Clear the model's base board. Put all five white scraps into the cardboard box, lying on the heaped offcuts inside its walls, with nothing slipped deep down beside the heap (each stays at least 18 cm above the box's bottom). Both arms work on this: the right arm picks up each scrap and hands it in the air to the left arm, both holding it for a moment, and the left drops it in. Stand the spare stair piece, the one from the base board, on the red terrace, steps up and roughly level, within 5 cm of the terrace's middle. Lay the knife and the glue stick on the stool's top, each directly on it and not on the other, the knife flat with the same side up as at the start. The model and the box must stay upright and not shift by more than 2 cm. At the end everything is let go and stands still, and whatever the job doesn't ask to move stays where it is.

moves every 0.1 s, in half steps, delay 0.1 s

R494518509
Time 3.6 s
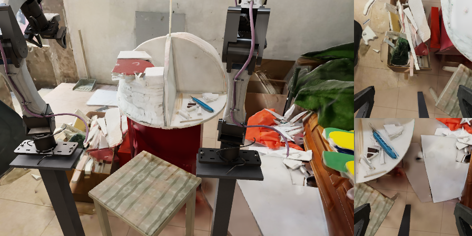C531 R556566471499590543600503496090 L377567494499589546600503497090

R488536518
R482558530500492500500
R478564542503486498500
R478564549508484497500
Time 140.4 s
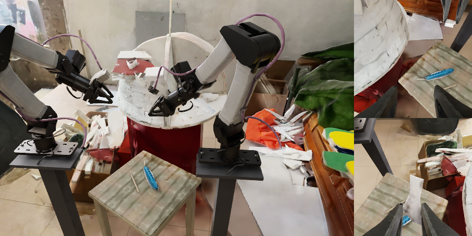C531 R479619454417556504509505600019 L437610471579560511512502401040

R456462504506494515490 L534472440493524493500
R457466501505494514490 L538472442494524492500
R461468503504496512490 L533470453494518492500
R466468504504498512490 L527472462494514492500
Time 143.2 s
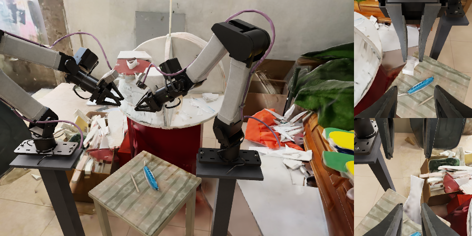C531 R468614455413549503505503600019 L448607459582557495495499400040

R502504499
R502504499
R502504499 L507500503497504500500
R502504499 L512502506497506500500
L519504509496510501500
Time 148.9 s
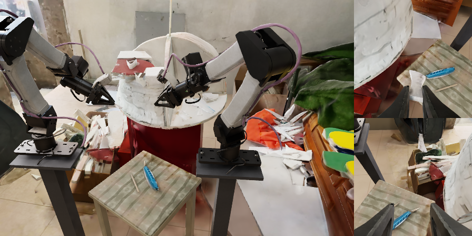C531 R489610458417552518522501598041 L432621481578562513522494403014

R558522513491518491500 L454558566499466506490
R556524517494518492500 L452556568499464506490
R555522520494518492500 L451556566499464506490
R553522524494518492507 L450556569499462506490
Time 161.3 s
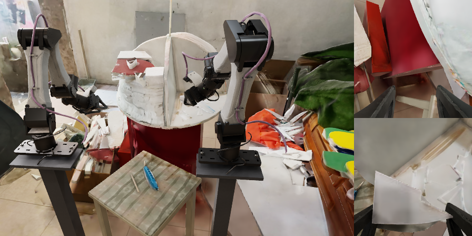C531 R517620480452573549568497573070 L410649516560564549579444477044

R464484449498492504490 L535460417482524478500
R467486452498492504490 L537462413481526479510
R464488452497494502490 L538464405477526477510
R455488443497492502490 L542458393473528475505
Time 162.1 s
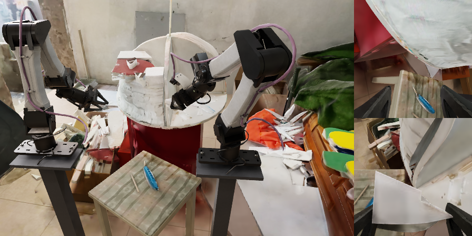C531 R502617466441570540555499583070 L418635499575559528566430471053

R469490466 L540460406475524478500
R468488471501500504490 L540458406472524478500
R461486471502500506490 L540452404470526477500
R446484465503496508490 L545442397468528476500
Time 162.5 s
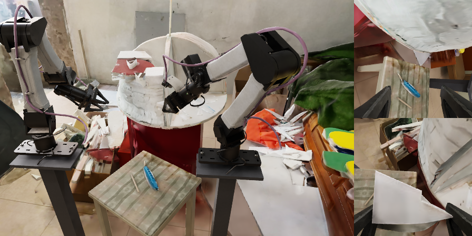C531 R495616458437570535549501587070 L422630488581557514558424471053

R462482480505500507490 L536450419475522478500
R460478484507502510490 L535448417473522479500
R452478480508500511490 L534444413469524480500
R439478469508496514490 L540434404468528479500
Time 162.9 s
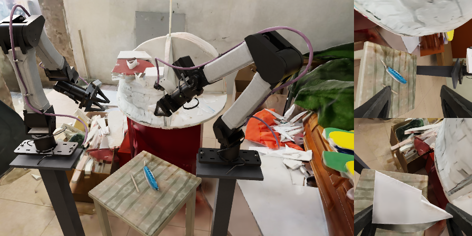C531 R487616453434568531544501590070 L427624479584554500552419473053

R432480469506496515490 L541428398466528480500
R431482475507498517490 L540430394462526480500
R431482478507500517490 L540430394460526481500
R434478490507502517490 L542436403462522485500
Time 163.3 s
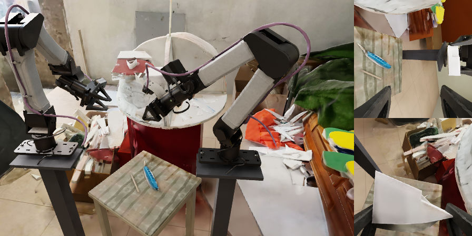C531 R477616445428565525535503594070 L433616466585549481544414475053

R441476502507506517490 L540444414465518485500
R449472514506508515490 L536452426469512487500
R451464517507506517490 L529458441469508490500
R452456519510506518490 L525464448470504492500
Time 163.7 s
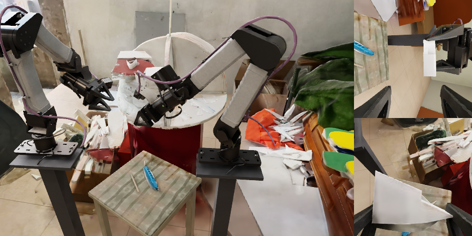C531 R471619442426564523533504594070 L438611457583546469540411476053

R458456517509506516490 L516470457473502492500
R464460518508506514490 L515476462475500493500
R468464520506506513490 L516482467477498492500
R470466521505506511490 L519486467480498492500
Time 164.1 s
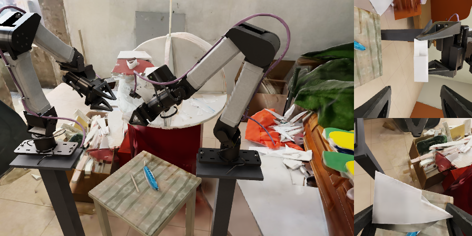C531 R467618443425561523533504594070 L441609454583544465539410480053

R470466521507506510490 L517488469481498494500
R469466519507506510490 L517490471483498493500
R471466518507506510490 L515490472483498493500
R475468517505506511490 L509492474483498493500
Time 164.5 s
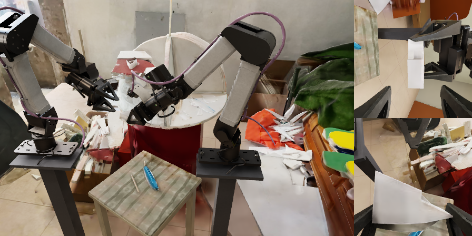C531 R465618443424561524533504594070 L443609452583543464539410481053

R480468517504506509490 L504490478484498491500
R483468517504506509490 L502488479485498493500
R484468516506506508490 L501490477485500493500
R486470515506506508490 L500488476485500493500
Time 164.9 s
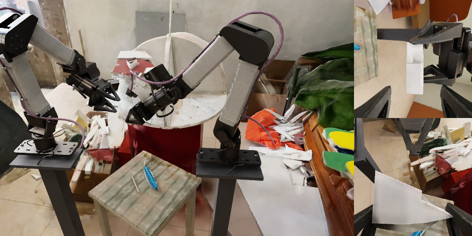C531 R464617444424561524533504594070 L444609452583543465539410482053

R486472515506506508490 L500490476485500493500
R488476511505506507490 L500492478487500495500
R491482509503504505490 L500492486489500495500
R495490503 L499494491493500497500
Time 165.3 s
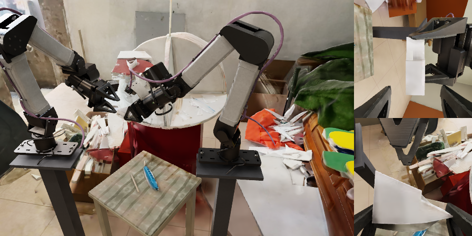C531 R462615445423558527535503594070 L444608450584539463536408486053

R498494501 L498498494
L498502497
hold
hold
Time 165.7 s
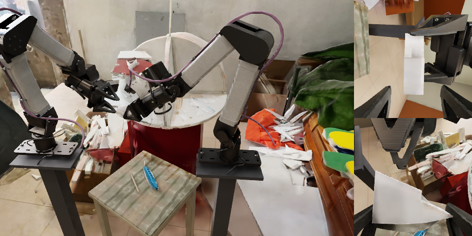C531 R462615445423558527535503593070 L444607449584538462536407488053

hold
L509506496
L519512489502500499500
L527514486
L530510494504496495500
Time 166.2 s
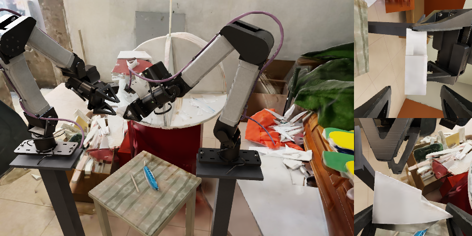C531 R462614445423558527535503594070 L446609445584537460536407489053

L526504509507494495500
L525502512507494495500
L525500514507496495500
L524504510505496497500
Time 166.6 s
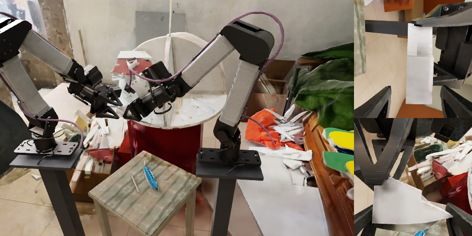C531 R462614445423558527535503594070 L449611443584536461535407490053

L521502512506496498500
L520502511506496498500
L521502512509496499500
L520504511509496499500
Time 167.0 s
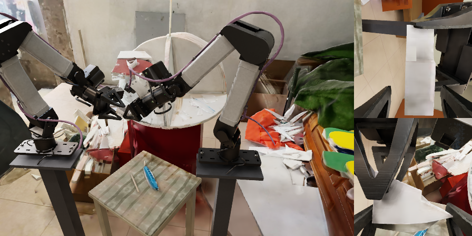C531 R462614445423558527535503594070 L451611442585535460534406491053

L516504513510496500500
L513502518510494500500
L510502518510494500500
L507502517510496500500
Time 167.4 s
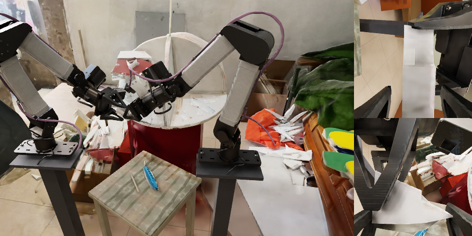C531 R462614445423558527535503594070 L452611442585534460534406491053

L506504515508496501500
L506504515508496501500
L505502514508496501500
L505502511506498501500
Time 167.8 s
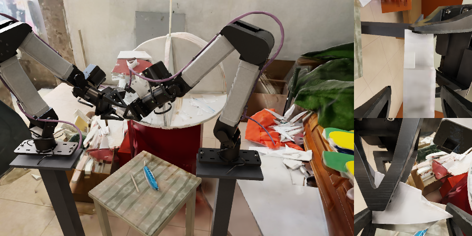C531 R462614445423558527535503594070 L452612443585535462534407490053

L505500507
L502498503
hold
hold
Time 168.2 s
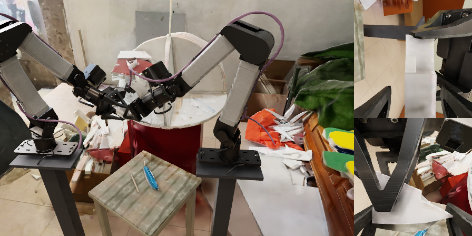C531 R462614445423558527535503594070 L453612444585536463534407488053

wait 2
L501498502500500500460
L500500500500500500460
L500502500500500500465
L500502500498500501478
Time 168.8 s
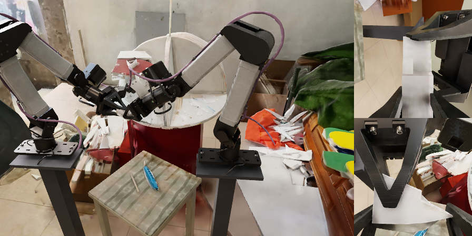C531 R462614445423558527535503594070 L453611444586536463534407488023

L500502500498500501478
L500502500498500501478
L498502501
L498502501
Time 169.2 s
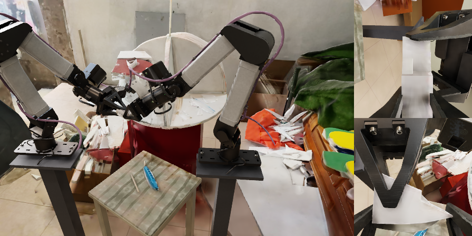C531 R462614445423558527536503593070 L453611444586536463534407488022

hold
hold
hold
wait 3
R501500502500500500518
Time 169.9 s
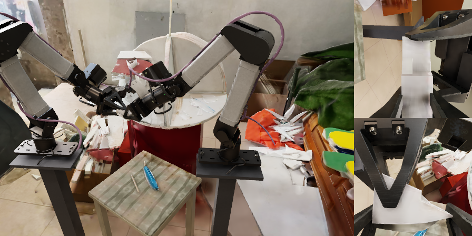C531 R462614445423558528536503593070 L453611444585536462534407487022

R501500502500500500518
R500500500500500500516
hold
L501496502
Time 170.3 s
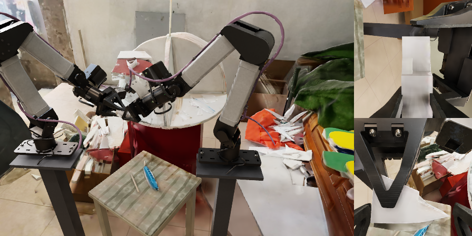C531 R462614445423558528536503593087 L453612444585536462535407490022

L501496502
R512492496 L487492506
R526482492 L472486512
R545470483 L451490532506494498490
R560470475 L438496541507490500490
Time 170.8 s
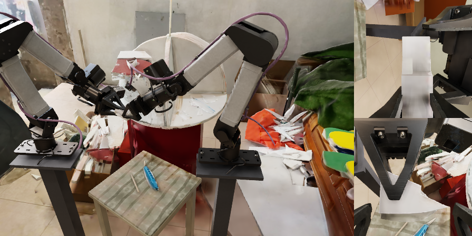C531 R463609445421554529535502593087 L450611448586538466536408488023

R558494474495500493500 L447504525502494499490
R552520476494500487500 L453516523503492500490
R543536482491500484500 L457526530506488501490
R540536484491500484500 L454532549508480501490
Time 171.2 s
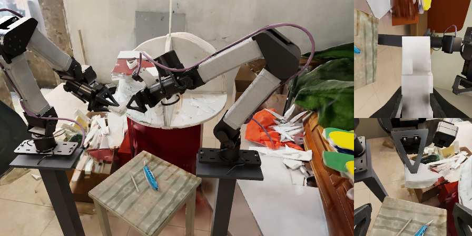C531 R469603442420552529535502594087 L442614455588541474539409490023

R532530487494500487500 L469526539508486501490
R523528491493500490500 L471532542510484503490
R519534492492500489500 L469538551512482506490
R515534494493500490500 L463548565513474508490
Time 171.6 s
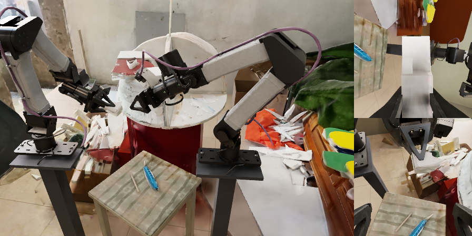C531 R471602441421553529535502594087 L437618464589543485542410491023

R514530495494500492500 L470542548510480508490
R512528496494500492500 L472544547507480507490
R509524496495500493500 L468548552506478508490
R507516495 L460556562504472509490
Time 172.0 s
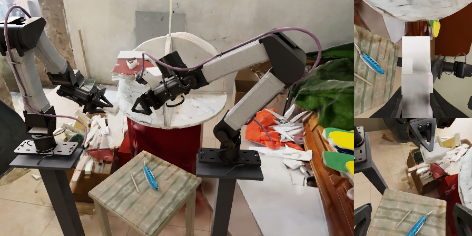C531 R473604441422556528536502593087 L432625473588547497546412491023

R503510498 L469544546504478509490
R502504499 L470542548506478508490
L466544553506476508490
L459554563504472509490
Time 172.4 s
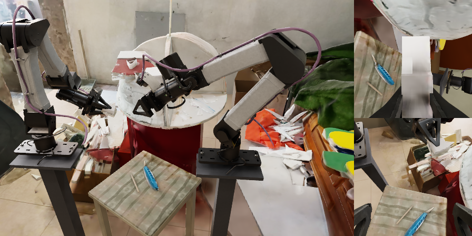C531 R473606440423557527535503594087 L428631482586550509551414495023

L467542547504478509490
L468540552506478508490
L464540560507476510490
L456548570505472511490
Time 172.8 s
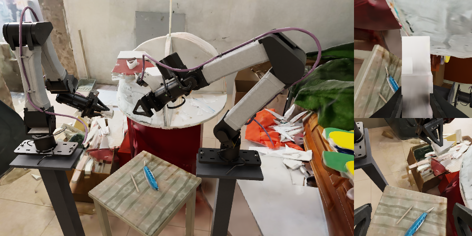C531 R473606440423557527535503594087 L423638489582554519555416501022

L465536558507476510490
L467532567510476510490
L463534572510476510490
L456544580508472511490
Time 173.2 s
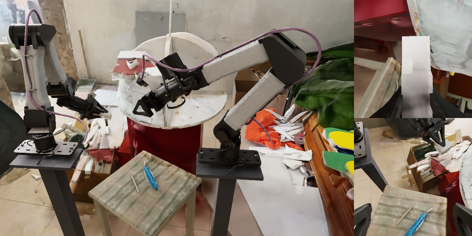C531 R473606440423557528535503593087 L418645498577557528558419506022

L461534564507476510490
L463532562507476510490
L463534570507474510490
L456544580505470511490
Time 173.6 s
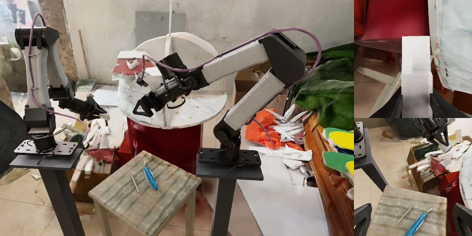C531 R473606440423557528535503593087 L414651508570560537561422512022

L463536562504474509490
L463534562504474509490
L461536566504472509490
L456546577505470511490
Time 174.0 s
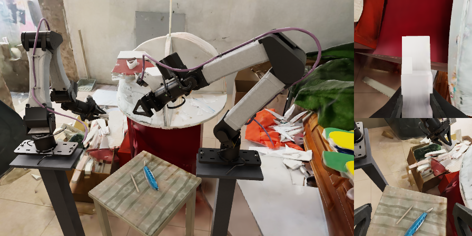C531 R473606440423557528535503593087 L410657518563563546562424519022

L464538560504476509490
L464536560504474509490
L463538565504472509490
L459548575502468510490
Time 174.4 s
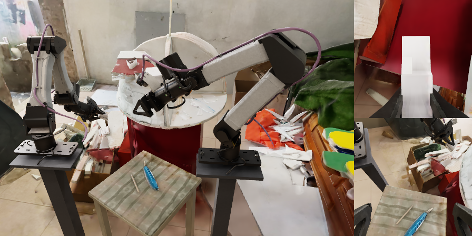C531 R473606440423557528535503593087 L405664528554565553563427526022

L467538555501474509490
L469538553501474509490
L468542559501472509490
L464550574502470510490
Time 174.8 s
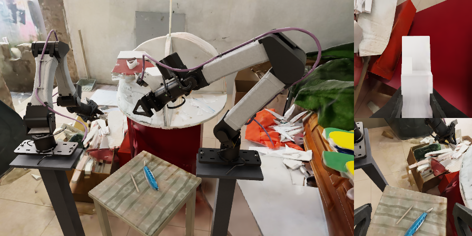C531 R473606440423557528535503593087 L400670538544567560562429534022

L473542553501476509490
L474542550500474510490
L473546553500472510490
L469554568500468510490
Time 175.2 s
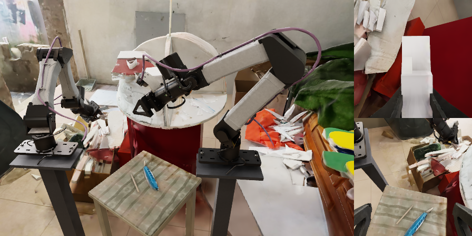C531 R473606440423557528535503593087 L396676548534568565560431541022

L476546546497474507490
L473550541496474508490
L472556544494472509490
L468566556494468509490
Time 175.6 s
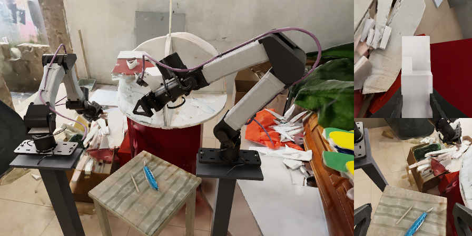C531 R473606440423557528535503593087 L392681559524568569557432547022

L476556536493474507490
L476560532490474507490
L474564536490472507490
L469572551491470509490
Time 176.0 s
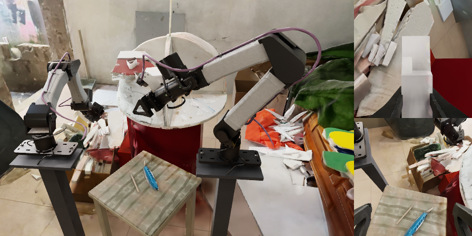C531 R473606440423557528535503593087 L389688568514569571553434554022

L476564529490476507490
L480568514489478508490
L483568507489482505490
L485566513492484506490
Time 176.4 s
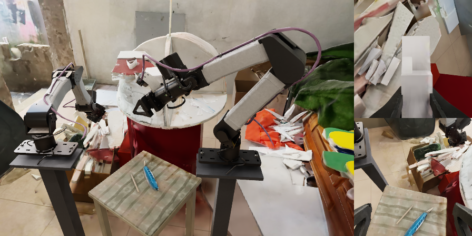C531 R473606440423557528535503593087 L386695576505570571548436560022

L486562508492486506490
L488554504492488506490
L492544499492490506490
L494540495493492505490
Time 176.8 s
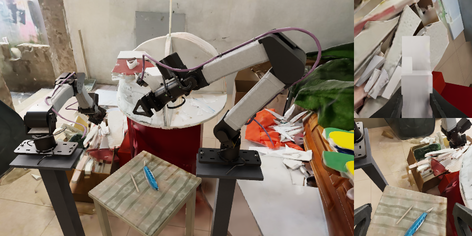C531 R473606440423557528535503593087 L385701580501571570546437563022

L497538492495494503490
L499540491495496503490
L498542490495496503490
L499542491495496503490
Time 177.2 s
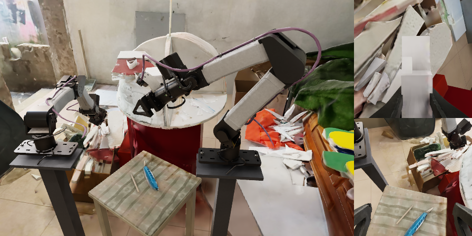C531 R473606440423557528535503593087 L384704581500572570546438564022

L499536491495496503490
L500530490
L499524488
L499520488
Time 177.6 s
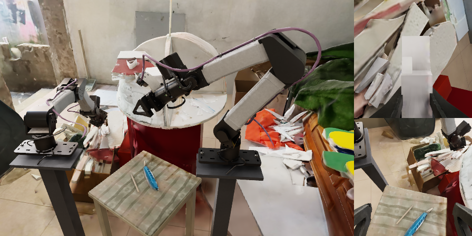C531 R473606440423557528535503593087 L385706581500572569545439565022

L498518490
L498520490
L499518491
L500512493
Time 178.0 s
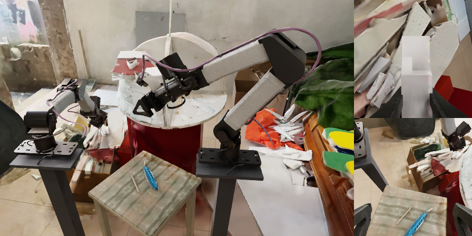C531 R473606440423557528535503593087 L384708580498573568545440566022

L500504497
L500496503
L500496503
L500496503
